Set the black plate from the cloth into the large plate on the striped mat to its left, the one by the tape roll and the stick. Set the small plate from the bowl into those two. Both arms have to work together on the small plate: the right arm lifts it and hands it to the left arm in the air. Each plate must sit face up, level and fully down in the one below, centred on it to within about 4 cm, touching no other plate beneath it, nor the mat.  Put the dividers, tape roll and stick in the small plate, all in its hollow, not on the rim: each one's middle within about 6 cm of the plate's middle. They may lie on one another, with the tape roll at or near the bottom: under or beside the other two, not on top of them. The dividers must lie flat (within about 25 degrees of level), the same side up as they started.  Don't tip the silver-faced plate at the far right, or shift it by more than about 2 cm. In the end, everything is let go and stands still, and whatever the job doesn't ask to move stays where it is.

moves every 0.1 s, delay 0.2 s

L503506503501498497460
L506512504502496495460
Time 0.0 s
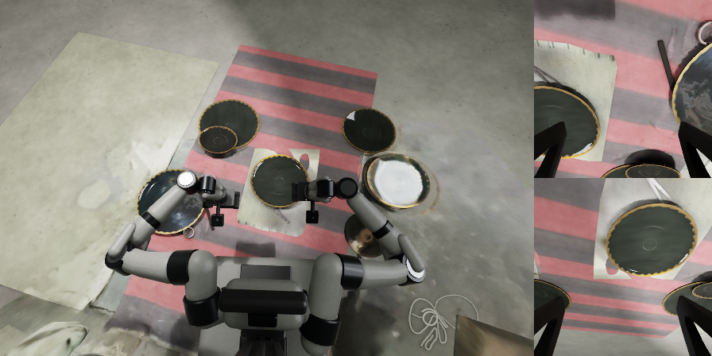C566 R543762344502595530400501501089e604722270 L462776336501600501400501502089e402719275

L510521507504493492460
L514526508505491489474e498513492
L516530508505489487490e499516490
L514531509505489487500
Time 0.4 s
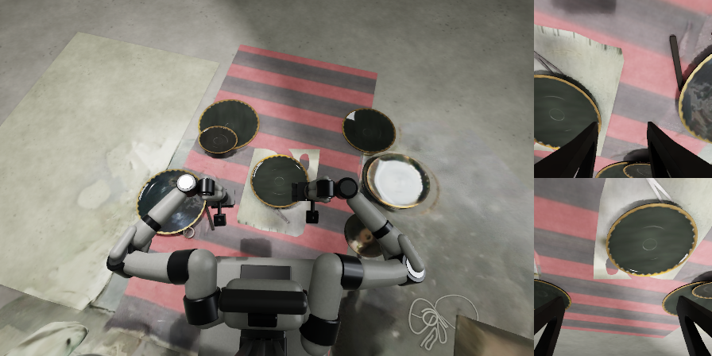C566 R543762344502595530400501501089e604722270 L464781339510599507401510495034e402723273

L514533509505489487500
L515532510505489487500
L518531509505489486500
L517531510506489486500
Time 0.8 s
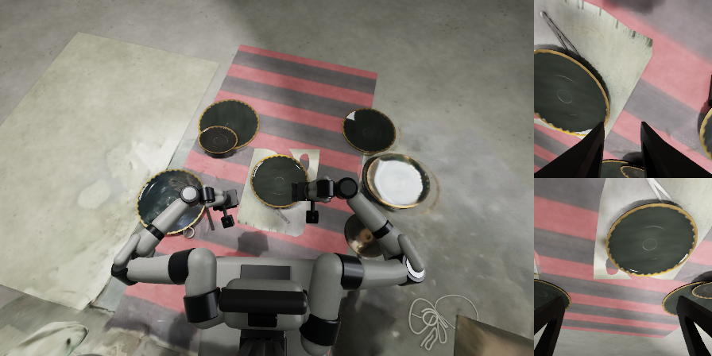C566 R543762344502595530400501501089e604722270 L469794344525595517406528480028e402732269

L516531511506489486500
L516532511505488486500
L515531512506488487500
L516531511506489486500
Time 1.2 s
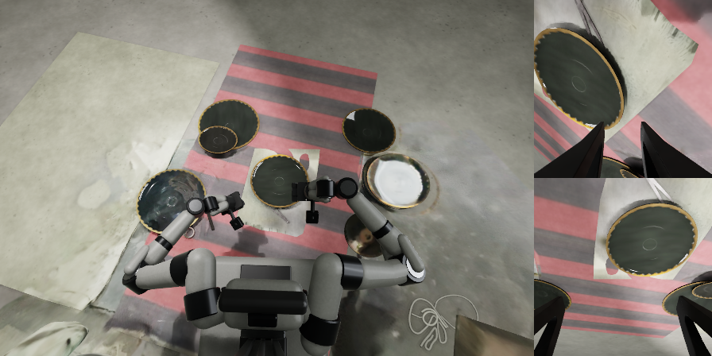C566 R543762344502595530400501501089e604722270 L476805348540587530418548470028e406745264

L515531512506489486500
L514530513506488486500
L516528512506488486500
L515526510505490488500
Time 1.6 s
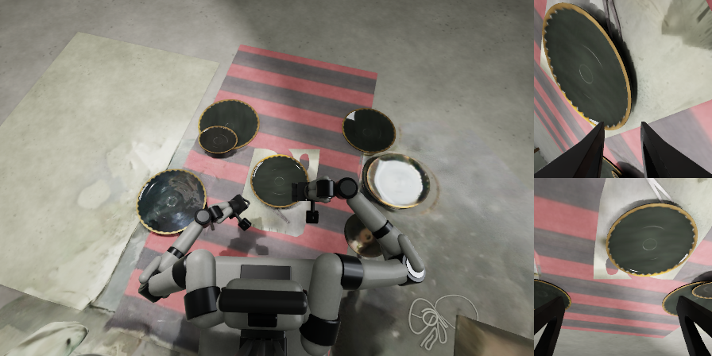C566 R543762344502595530400501501089e604722270 L482818354550575544434565463028e414758259

L511518507503493492500
L510514506503494493500
L509512506503495493500
L508514503502496494500
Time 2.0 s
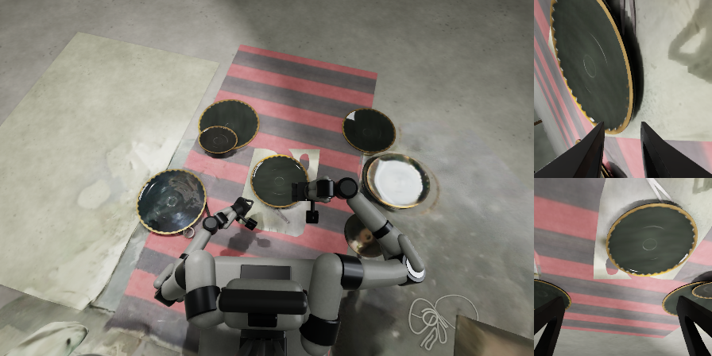C566 R543762344502595530400501501089e604722270 L486826358553565555450576459028e423767257

L507511502502496496500
L506507502502497497500
L506506501502498497500
L505506501501498497500
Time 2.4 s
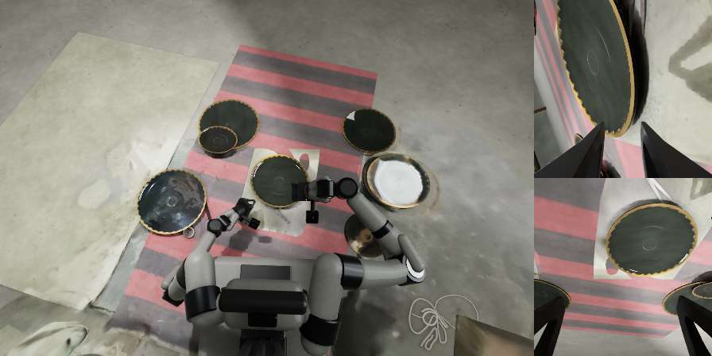C566 R543762344502595530400501501089e604722270 L488831360554559560458581458028e428771257

L505507501501498498500
L504506501502498498500
L504506501502499497500
L504505500
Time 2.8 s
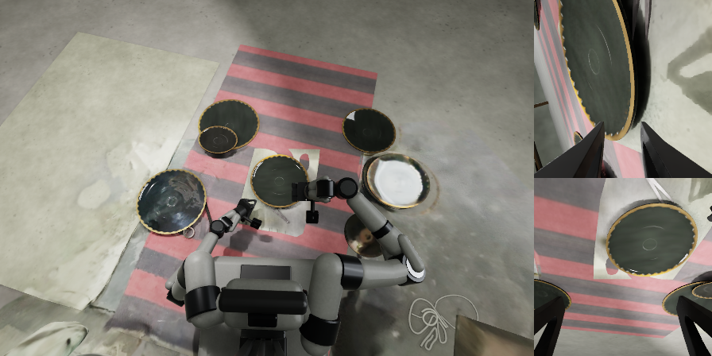C566 R543762344502595530400501501089e604722270 L489833361554556563462583458028e431772257

L503502500
L503499500
L503499499
L502499499
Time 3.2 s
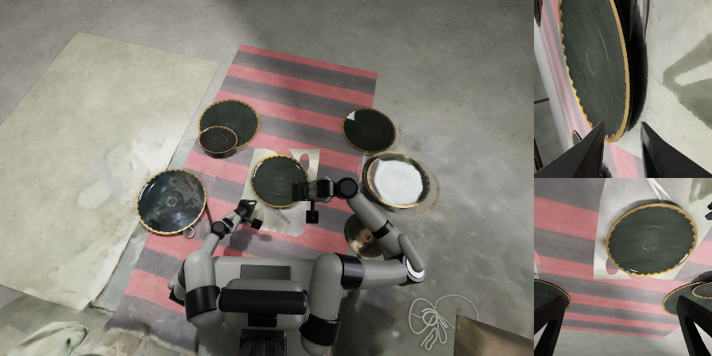C566 R543762344502595530400501501089e604722270 L489835361554555564465584458028e432773257

L502499499
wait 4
L506507507
L511513514500499500500
L514513516
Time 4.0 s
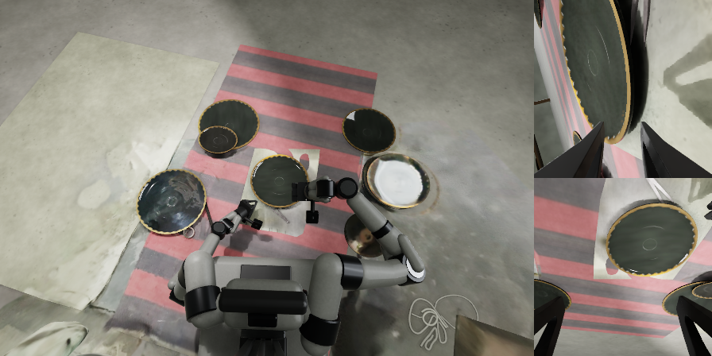C566 R543762344502595530400501501089e604722270 L490835361554554564465584459028e433773258

L515508516
L511507514
L510506512
L510505511
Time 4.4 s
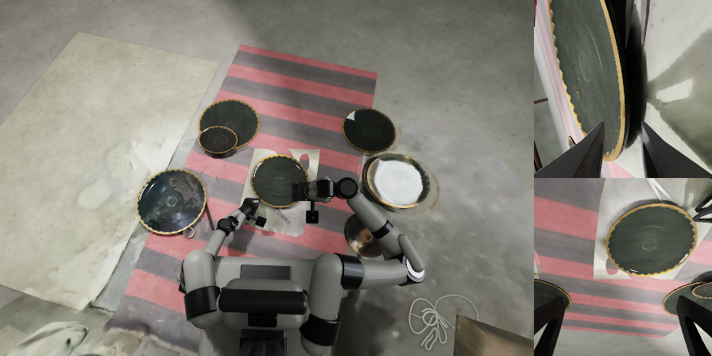C566 R543762344502595530400501501089e604722270 L494841366553555565465584458028e440774264

L510504511
L509502511
L508501511
L505499508500500500472
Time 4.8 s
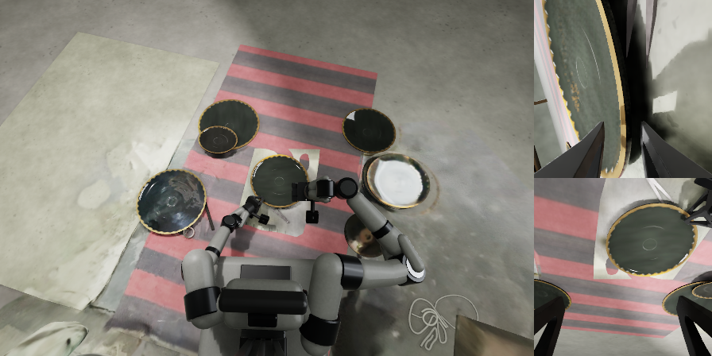C566 R543762344502595530400501501089e604722270 L498844370554555564465584458028e444773270

L502498504500500500472
L500498502500500500486
L500499501499499500494
L499500501499499500494
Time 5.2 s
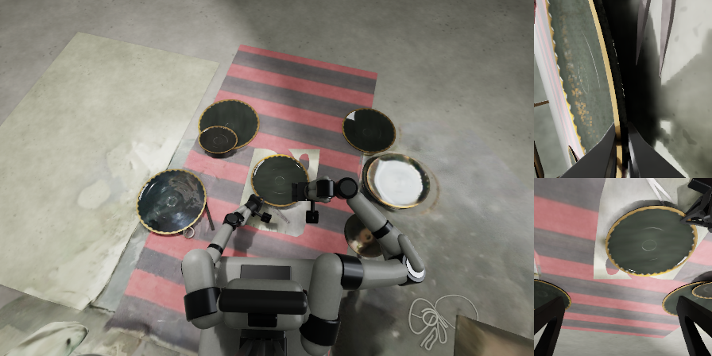C566 R543762344502595530400501501089e604722270 L500844372554554564465584459007e447773273

L498502501499500500494
L498492501
L498481502501499499494
L497471502
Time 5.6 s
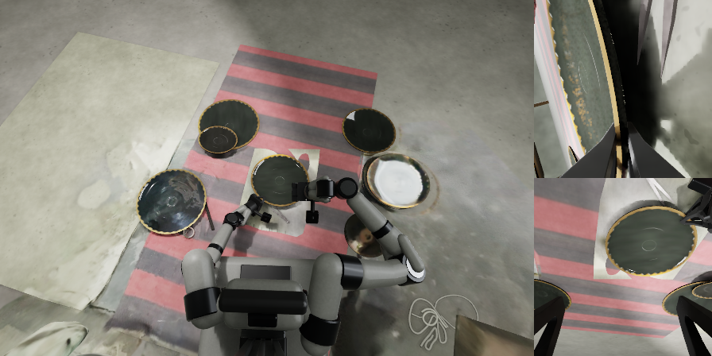C566 R543762344502595530400501501089e604722270 L500844372554554564465584459007e446773272

L495471500501500499495
L497465502503500497495
L498463504503500497495
L499465504503500497495
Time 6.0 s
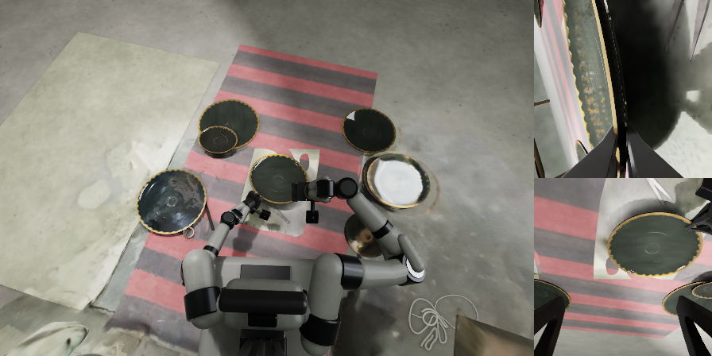C566 R543762344502595530400501501089e604722270 L498834372554554564465584458005e441773268

L498469503503500498495
L497482503
L497492503
L499495502
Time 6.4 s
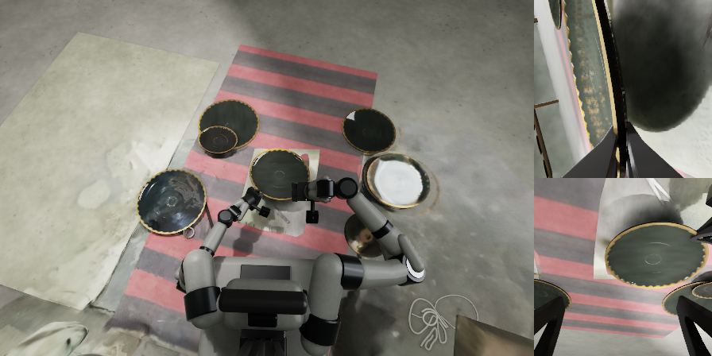C566 R543762344502595530400501501089e604722270 L499823373556552565466586461005e437772265

L499495502
L499495503
L500494503
L500495503
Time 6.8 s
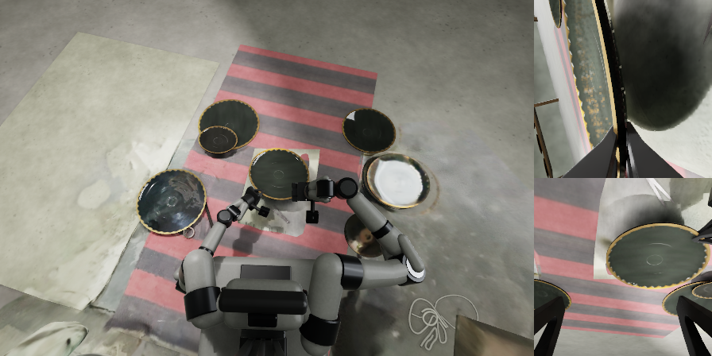C566 R543762344502595530400501501089e604722270 L498823373556552565466586461005e437772265

L500495502
L500497502
L500498501
hold
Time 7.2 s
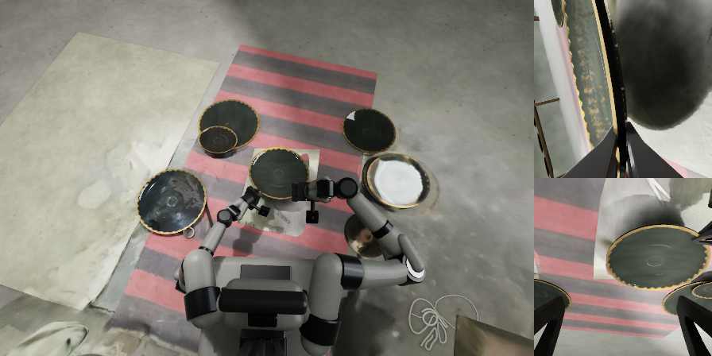C566 R543762344502595530400501501089e604722270 L498822373556551565467586461005e436772265

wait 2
L489500496500497500495
L478500492500495500495
Re502484499 L468503487499493500495
Re503479499 L466506482498493501495
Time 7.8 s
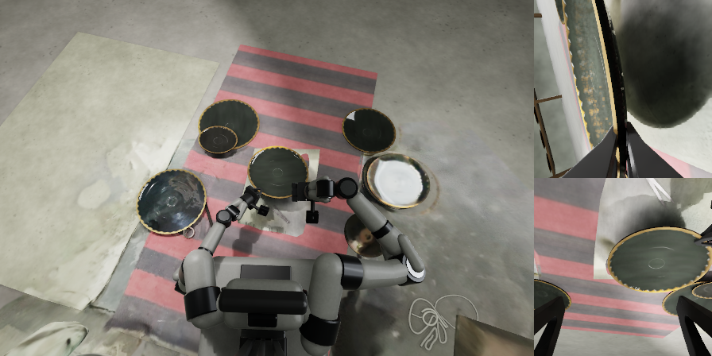C566 R543762344502595530400501501089e604721270 L496820373555549568469587462005e435772263

R503498502 L468505482498494501495
R502498502 L469507481498494501495
Re501483499 L466506483499493501495
Re501479499 L466505483499493500495
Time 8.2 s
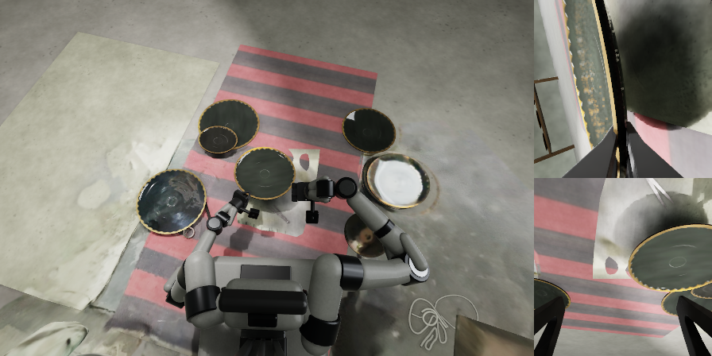C566 R543762343501595530400501500089e605717269 L482820369548549573473587459005e429772254

L479505487499496500495
L480504487499496500495
L474501486499494499495
Re500484499 L465501484499492500495
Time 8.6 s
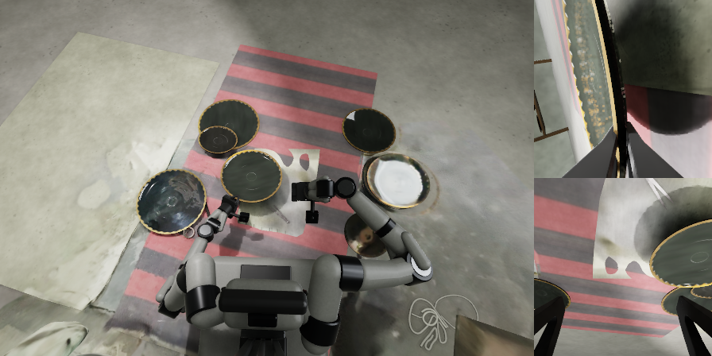C566 R543761343501595531400501501089e605713269 L470821364541550576476587456005e424771247

Re499483499 L477505487499495501495
R505503501500501497460 L482505486499497500495
R507510499499501495460 L475502486499495500495
R509517496497501494460 L465502484500493501495
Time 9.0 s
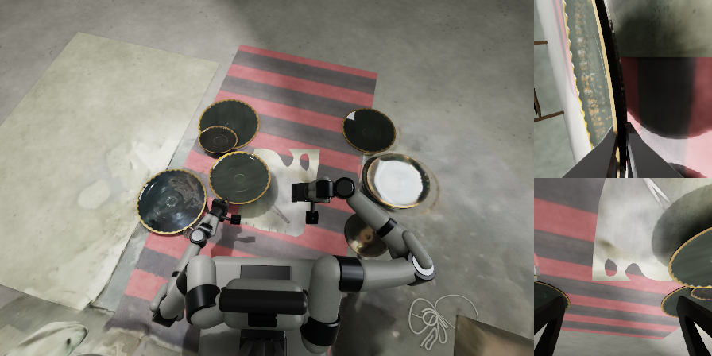C566 R543762343502595530400501501082e605710269 L458821360534550580481586454005e421769240

R504514495497501497473e498492500 L478504488499495500495
R506515495498501496489e498490500 L481505486499496500495
R508514496499501494500 L474502485499495500495
R513518497498502492500 L464502484499493501495
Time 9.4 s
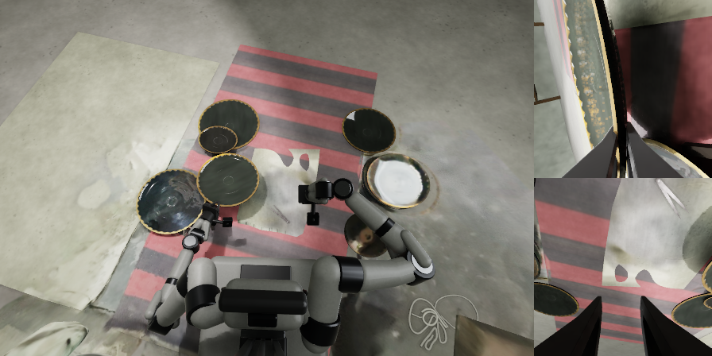C566 R546767342508596527400508502029e605710269 L447821356527550582485587452005e419767235

R508515495497501494500 L479504488499496500495
R506516495497501495500e497494502 L482505487499496500495
R508519494497501494500e496493503 L474503486499494500495
R512519495498502493500 L465502484499493501495
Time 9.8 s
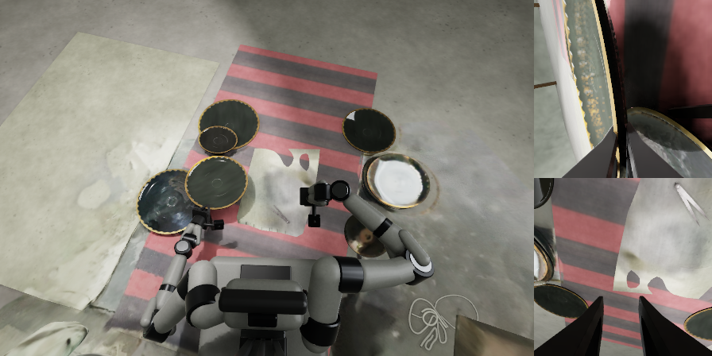C566 R550772341517595525402517505028e604710270 L436821352520550584489587451005e418766229

R506510498499501496500 L480503488499496500495
R507514495497501495500 L481504487499496500495
R510518494497501493500e495496505 L474503486499494500495
R511523491496501492500e495496505 L465502484500493500495
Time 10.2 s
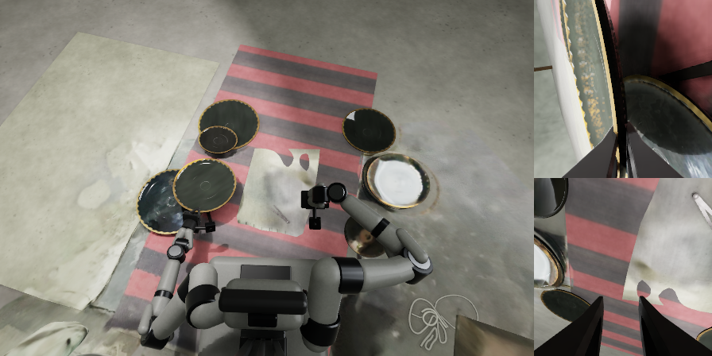C566 R554777341525594522403524507028e603710271 L424821348513550586493586450005e417764225

R506513496498501495500 L478505488499496500495
R506509500500501495500 L477506487498495500495
R510515496498501493500 L472507484498494500495
R513522493497501492500e494498506 L464505483499493500495
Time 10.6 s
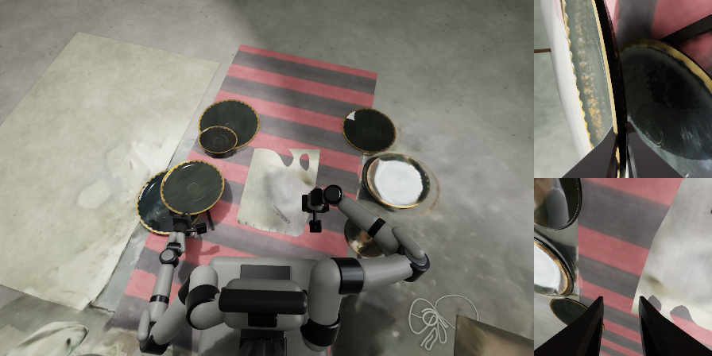C566 R557784339533593518406532508028e602711273 L413820344505549587497587451005e418763221

R507517493497500494500e494492506 L478506487499496500495
R506512496498500495500 L478507486498495500495e509505493
R509512501500501494500 L473507485499494499495e511506494
R513520495498502492500 L463507483499492500495
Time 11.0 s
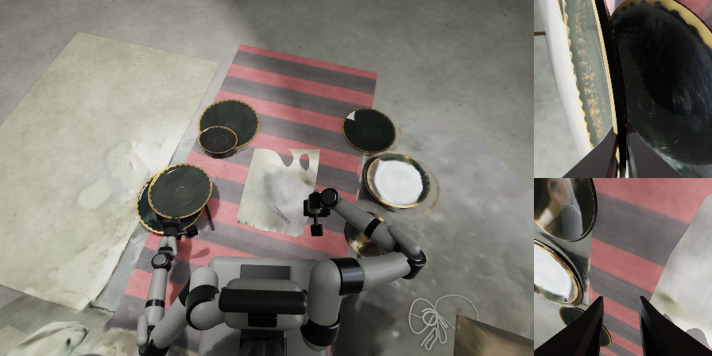C566 R561791337542590513409541508028e600712274 L402820340498550587500587450005e418763219

R515529488495502490500e491503510 L469520484498493500495
R517531489495502488500e488502513 L478528487499495500495
R518528494496502487500 L490534494
R517524498498502488500 L498536498e505511518
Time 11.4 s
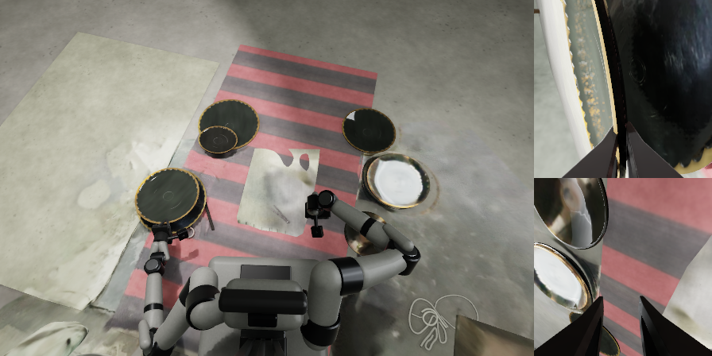C566 R567800334552585508415551509028e598714277 L389824335489550586505587451005e421765218

R517529493497502488500 L501529501e506510517
R519533487495502488500e484509514 L500522501
R518532488494502487500e481507516 L500517502
R516526495496501489500 L501517500
